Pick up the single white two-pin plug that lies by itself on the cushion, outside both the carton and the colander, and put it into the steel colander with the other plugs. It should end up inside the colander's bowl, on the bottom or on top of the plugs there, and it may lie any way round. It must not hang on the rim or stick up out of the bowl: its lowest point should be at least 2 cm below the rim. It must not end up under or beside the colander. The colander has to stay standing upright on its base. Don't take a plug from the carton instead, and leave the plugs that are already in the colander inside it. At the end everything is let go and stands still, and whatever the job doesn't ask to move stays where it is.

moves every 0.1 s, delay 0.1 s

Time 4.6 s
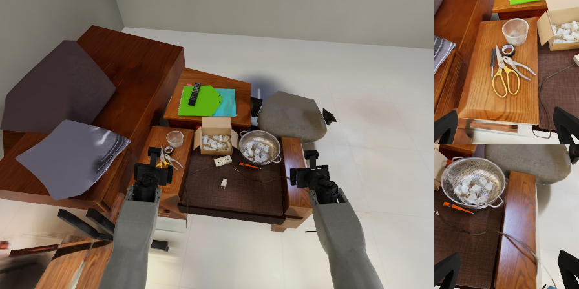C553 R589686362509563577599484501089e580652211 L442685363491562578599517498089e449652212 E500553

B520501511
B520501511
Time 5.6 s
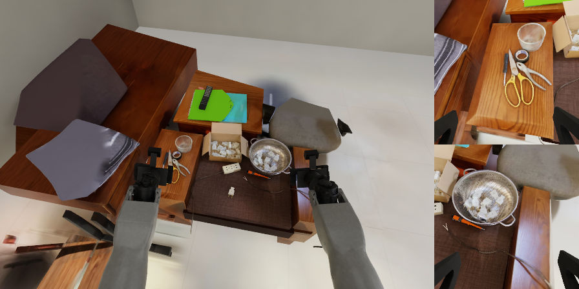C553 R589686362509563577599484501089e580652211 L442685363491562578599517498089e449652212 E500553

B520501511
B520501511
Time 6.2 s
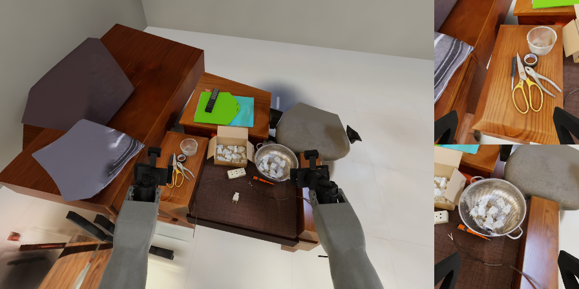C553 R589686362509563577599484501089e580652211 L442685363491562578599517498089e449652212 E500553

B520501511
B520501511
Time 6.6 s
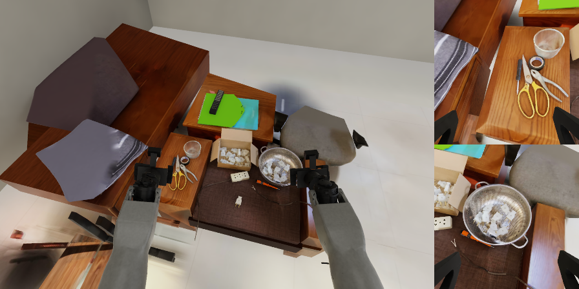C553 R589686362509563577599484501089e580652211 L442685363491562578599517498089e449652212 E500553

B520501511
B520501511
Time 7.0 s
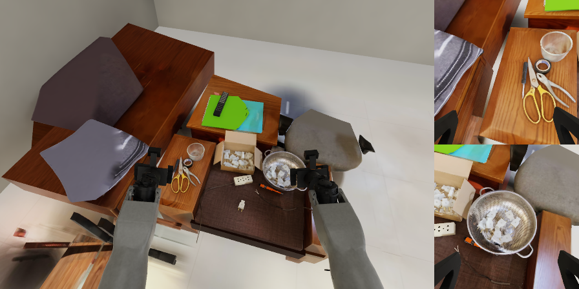C553 R589686362509563577599484501089e580652211 L442685363491562578599517498089e449652212 E500553

B520501511
B520501511
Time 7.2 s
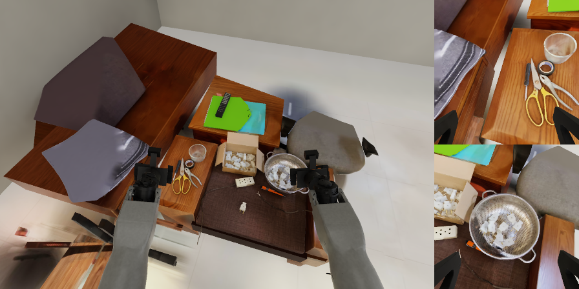C553 R589686362509563577599484501089e580652211 L442685363491562578599517498089e449652212 E500553

B520501511
B520501511
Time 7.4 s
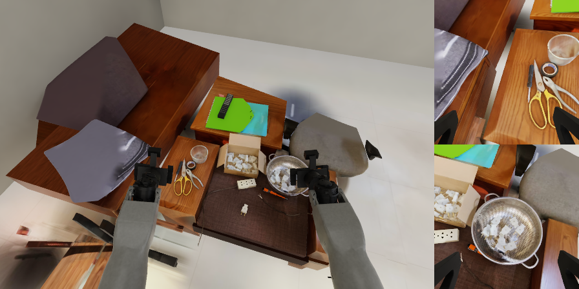C553 R589686362509563577599484501089e580652211 L442685363491562578599517498089e449652212 E500553

B520500511
B520500511
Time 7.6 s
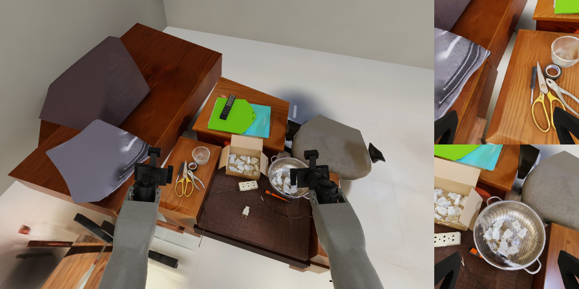C553 R589686362509563577599484501089e580652211 L442685363491562578599517498089e450652212 E500553

B520500511
B520501511
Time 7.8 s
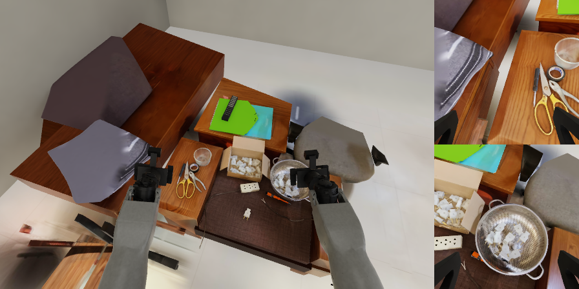C553 R589686362509563577599484501089e580652211 L442685363491562578599517498089e449652212 E500553

B520501511
B520501511
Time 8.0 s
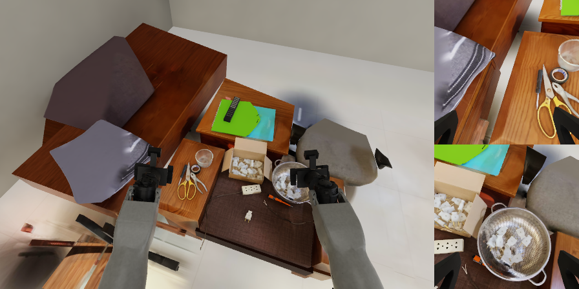C553 R589686362509563577599484501089e580652211 L442685363491562578599517498089e449652212 E500553

B520501511
B520501511
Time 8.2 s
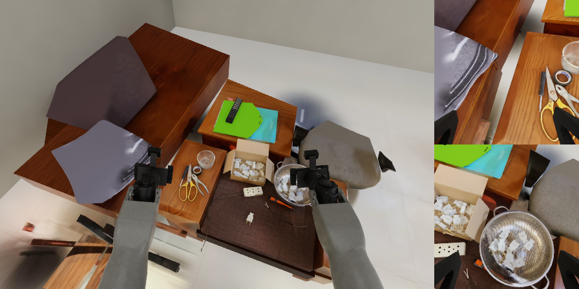C553 R589686362509563577599484501089e580652211 L442685363491562578599517498089e449652212 E500553

B520501512
B520501512
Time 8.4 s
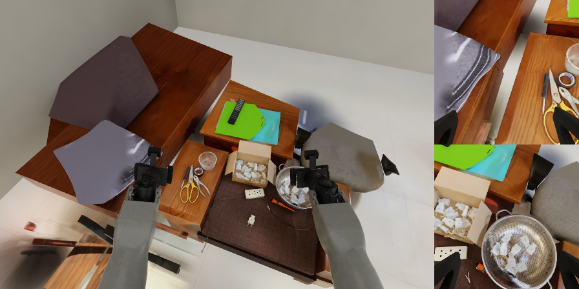C553 R589686362509563577599484501089e580652211 L442685363491562578599517498089e449652212 E500553

B520501511
B520500511
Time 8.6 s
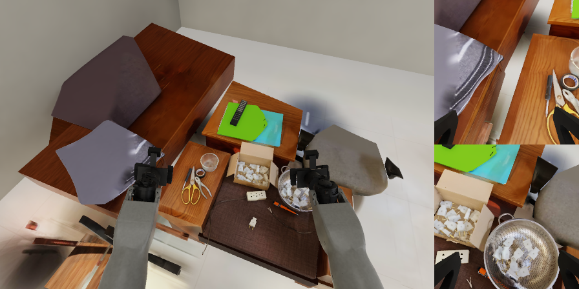C553 R589686362509563577599484501089e580652211 L442685363491562578599517498089e449652212 E500553

B520500511
B520500511
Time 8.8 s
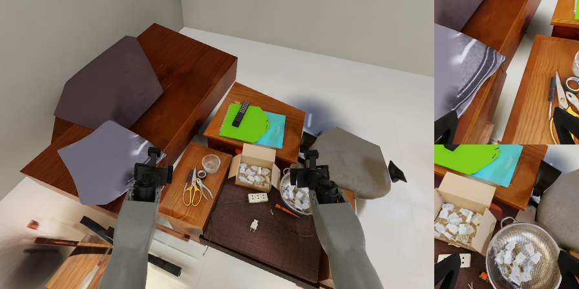C553 R589686362509563577599484501089e580652211 L442685363491562578599517498089e449652212 E500553

B520501511
B520501511
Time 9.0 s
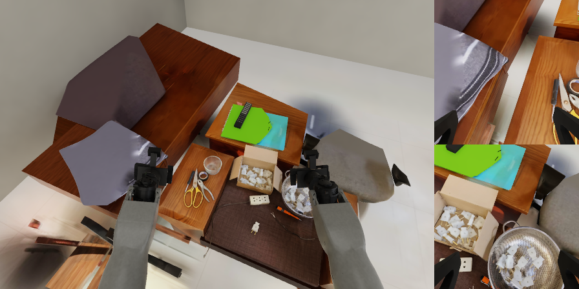C553 R589686362509563577599484501089e580652211 L442685363491562578599517498089e449652212 E500553

B520501511
B520501511
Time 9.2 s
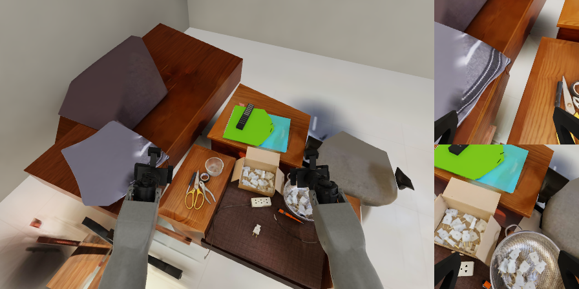C553 R589686362509563577599484501089e580652211 L442685363491562578599517498089e449652212 E500553

B520501511
B515501508
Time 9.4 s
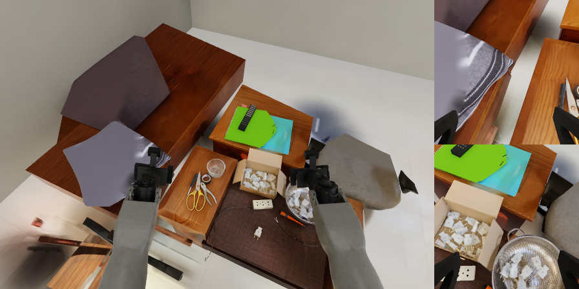C553 R589686362509563577599484501089e580652211 L442685363491562578599517498089e449652212 E500553

B510501504
B506501502
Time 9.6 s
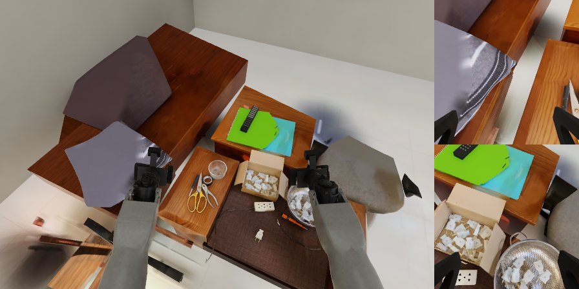C553 R589686362509563577599484501089e580652211 L442685363491562578599517498089e449652212 E500553

hold
hold
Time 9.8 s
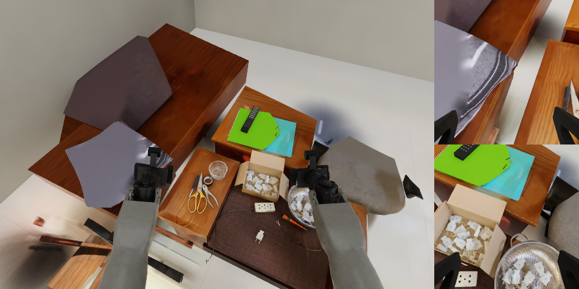C553 R589686362509563577599484501089e580652211 L442685363491562578599517498089e449652212 E500553

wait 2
R498503499500501501500e499500499
R491514496499503503500e497500497
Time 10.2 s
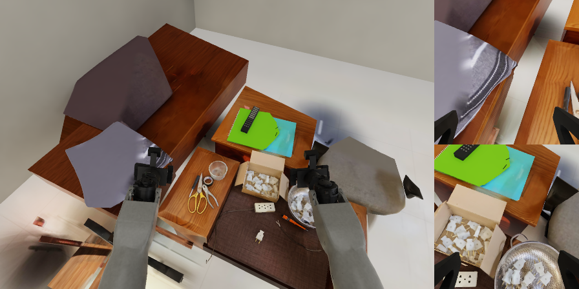C553 R589686362510563577599484500089e580652211 L442685363491562578599517498089e449652212 E500553

R481529490497506506500e493500495
R470545482495509510500e489501492
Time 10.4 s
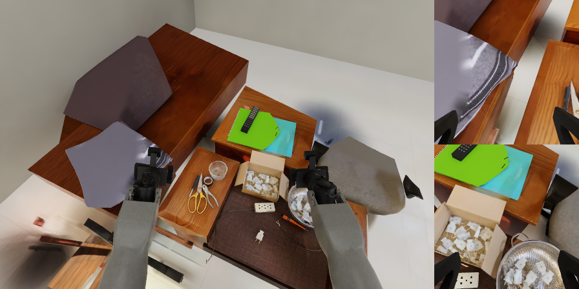C553 R588689361511563577599487497089e579652211 L442685363491562578599517498089e449652212 E500553

R464558472492512512500e485501489
R462569461488514512500e484500487
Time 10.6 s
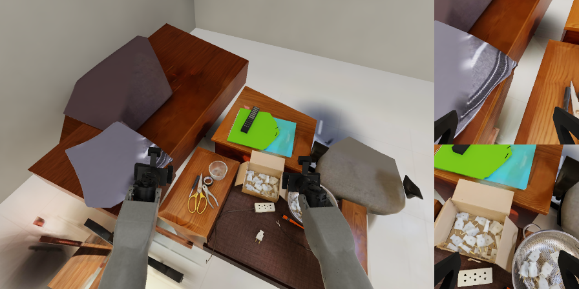C553 R580700357512568573599496487089e577652209 L442685363491562578599517498089e449652212 E500553

R460573452485516511500e484500487
R459572444483517510500e484500487
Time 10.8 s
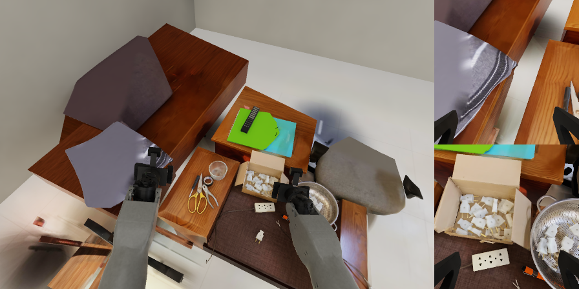C553 R574711350514574566598501479089e574652207 L442685363491562578599517498089e449652212 E500553

R459568438482516509500e484499487
R463560435481515507500e485499487
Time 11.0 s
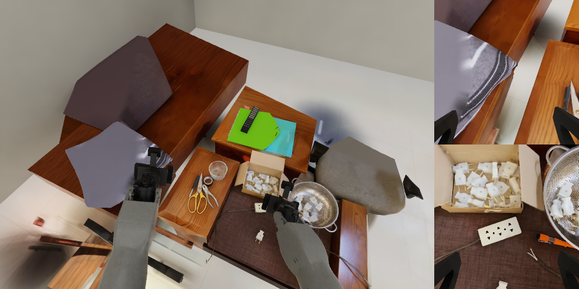C553 R566725339516582555594504467089e571652205 L442685363491562578599517498089e449652212 E500553

R468550439482512505500e488499489
R474536451486509503500e491499492
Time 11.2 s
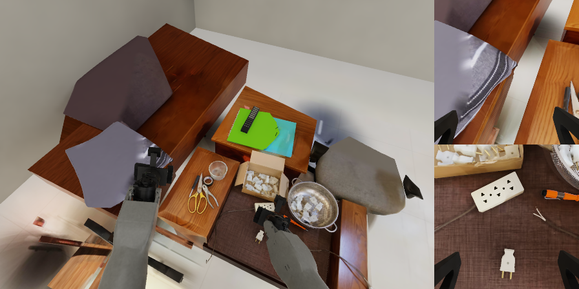C553 R557739323517591538589503455089e568652202 L442685363491562578599517498089e449652212 E500553

R485520470491505502500e494499495
R495508488497502501500e497499498
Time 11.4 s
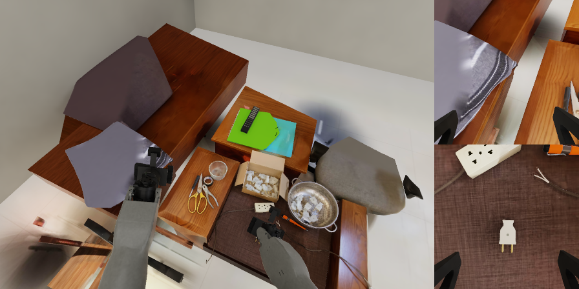C553 R554744317517593532588501452089e567652201 L442685363491562578599517498089e449652212 E500553

R500501498
hold
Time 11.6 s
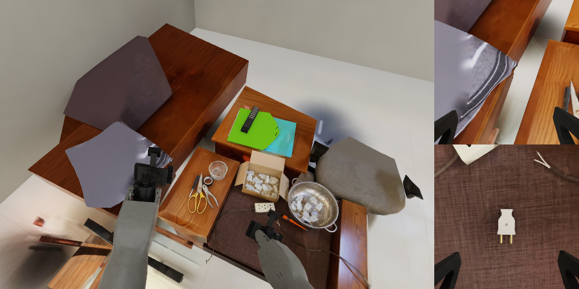C553 R553745314517594530587500451089e566652201 L442685363491562578599517498089e449652212 E500553

hold
hold
R502513506500501500471
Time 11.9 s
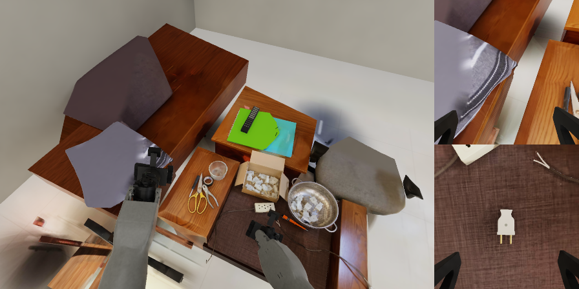C553 R553745314517594530587500451089e566652201 L442685363491562578599517498089e449652212 E500553

R503527512499501500471
R503521510499500499484
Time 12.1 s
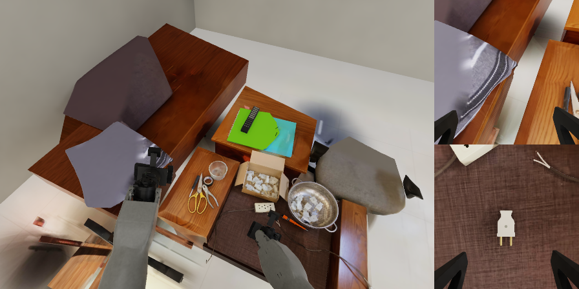C553 R553749315517594530586500450068e566652202 L442685363491562578599517498089e449652212 E500553

R501516510
R498519508e492500515
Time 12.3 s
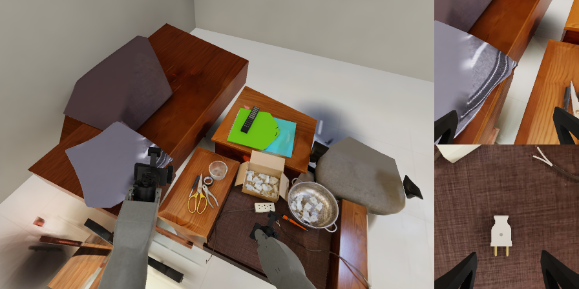C553 R555753316518594529586499449059e566652207 L442685363491562578599517498089e449652212 E500553

R498525502e491500515
R498514501
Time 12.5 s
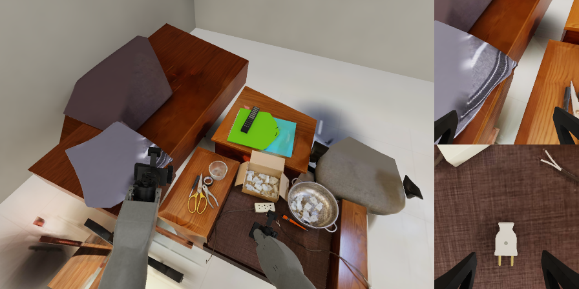C553 R555758318518594530587500450059e565652209 L442685363491562578599517498089e449652212 E500553

R497510502
R498510503
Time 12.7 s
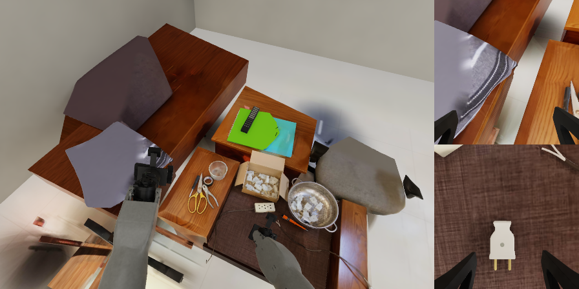C553 R555761317518594529586499450059e564652211 L442685363491562578599517498089e449652212 E500553

R498510504
R498508502
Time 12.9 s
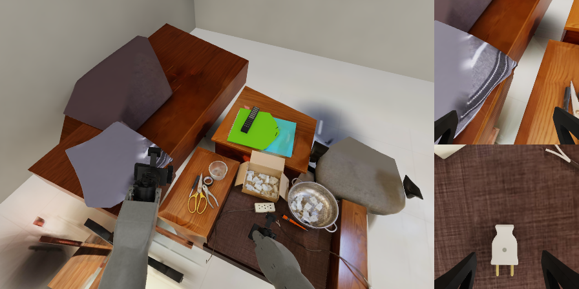C553 R555763318518594529586500450059e564652212 L442685363491562578599517498089e449652212 E500553

R498507501
R498507501
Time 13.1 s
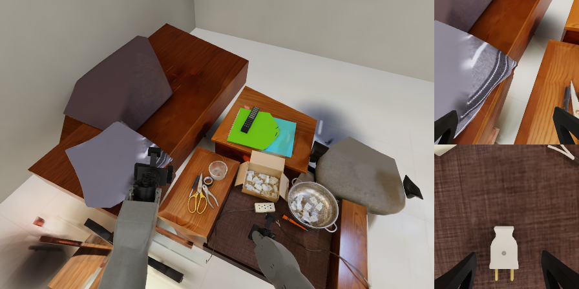C553 R555765317518594529586499450059e564652214 L442685363491562578599517498089e449652212 E500553

R498507501
R498506502
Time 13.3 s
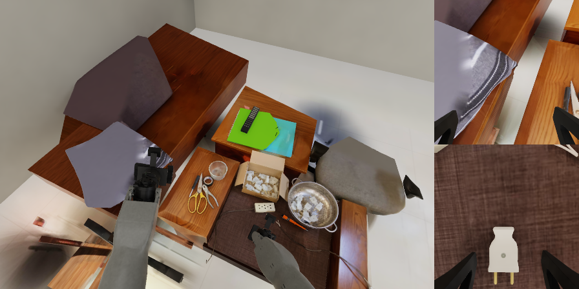C553 R555766317518594529586499450059e564652215 L442685363491562578599517498089e449652212 E500553

R497504502
R497501503
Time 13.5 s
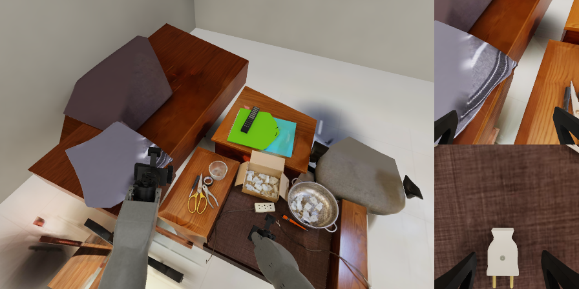C553 R555768317518594529586499450059e563652215 L442685363491562578599517498089e449652212 E500553

R498500502
R498499502
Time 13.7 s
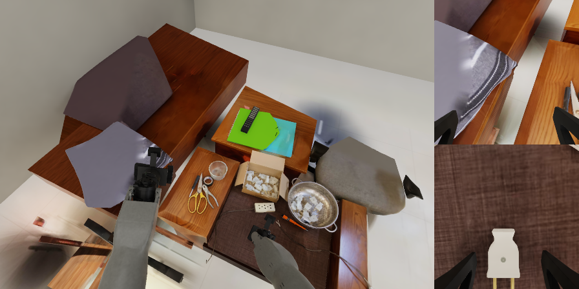C553 R555768318518594529586499450059e563652216 L442685363491562578599517498089e449652212 E500553

R498499501
R498499501
R498499501
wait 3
R500500501500500500460
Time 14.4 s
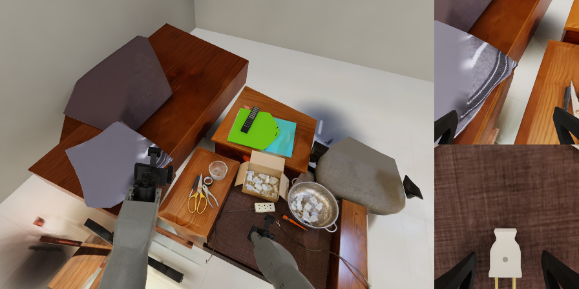C553 R554768318518594529586499450059e563652216 L442685363491562578599517498089e449652212 E500553

R500500501500500500460
R500500500500500500460
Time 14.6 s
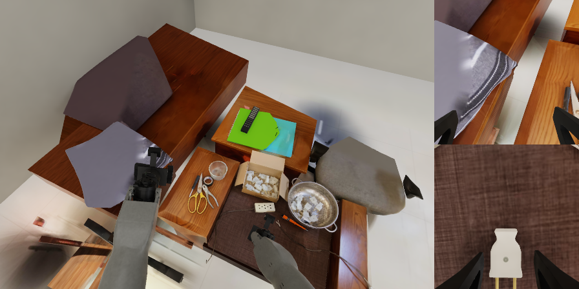C553 R554768318518594530587500450036e563652216 L442685363491562578599517498089e449652212 E500553

R500500500500500500475
R500500499500500500480
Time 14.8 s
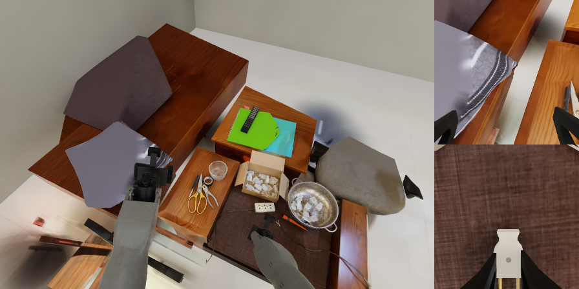C553 R554768318518594530587500450021e563652216 L442685363491562578599517498089e449652212 E500553

R500500499500500500480
R500500499500500500480
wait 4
R503488502
R506475503
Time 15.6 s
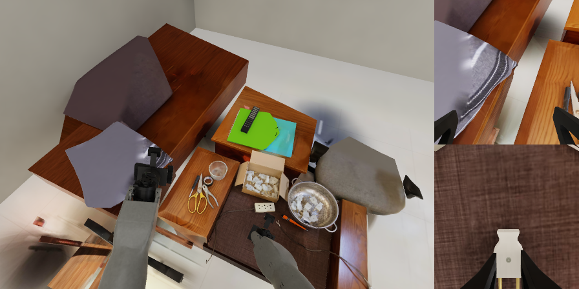C553 R554767318517594530587500450021e563652216 L442685363491562578599517498089e449652212 E500553

R515463508500499500490
R525459508500498500490
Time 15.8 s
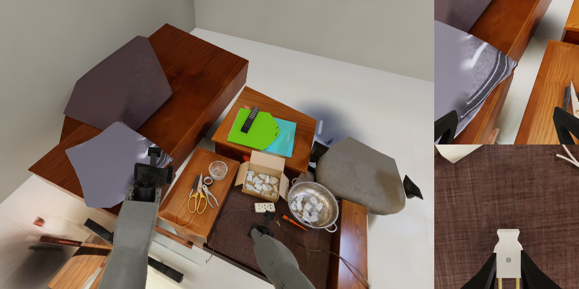C553 R553761320517594530587501451021e564652213 L442685363491562578599517498089e449652212 E500553

R539460512501498499490
R545462516501497498490
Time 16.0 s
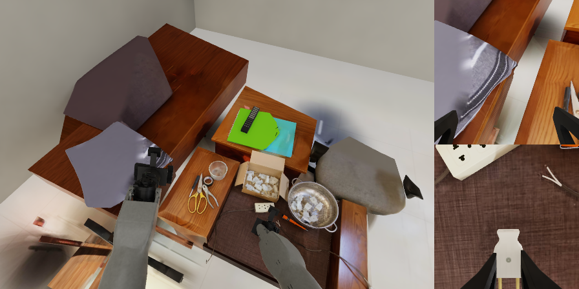C553 R560751323516594531588501453021e569653210 L442685363491562578599517498089e449652212 E500553

R541472516500497498490
R537480515
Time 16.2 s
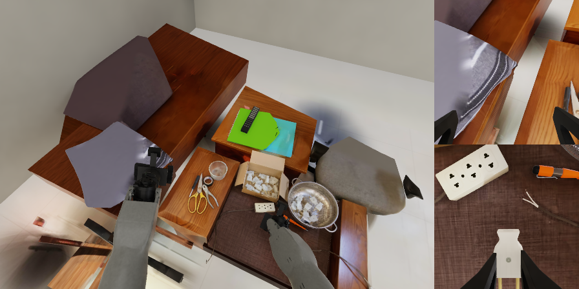C553 R566746326516593532589500454021e572652210 L442685363491562578599517498089e449652212 E500553

R533483515500498500490e515499506
R521489510
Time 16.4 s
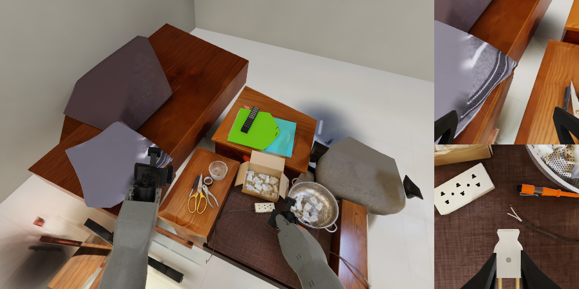C553 R574743328516594531589499455021e576652210 L442685363491562578599517498089e449652212 E500553

R522491513501499500490
R526492516501498500490
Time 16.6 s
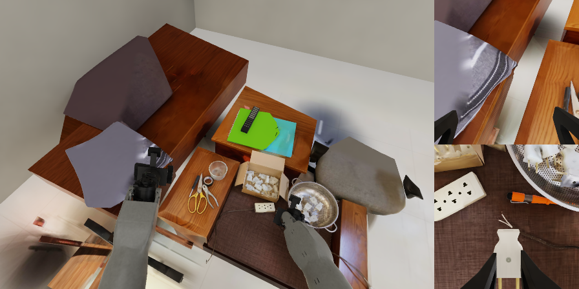C553 R578741329516594531590500456021e578652211 L442685363491562578599517498089e449652212 E500553

R535491518501497499490
R531492514
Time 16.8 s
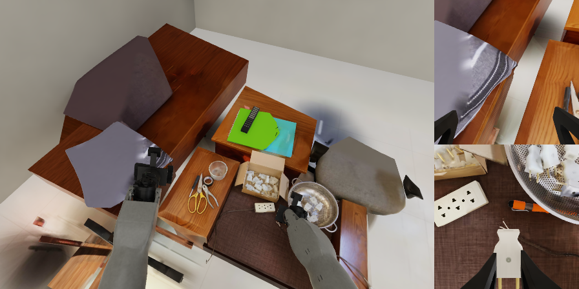C553 R581740333514593533591501458021e581652213 L442685363491562578599517498089e449652212 E500553

R530497513
R529502513500498500490
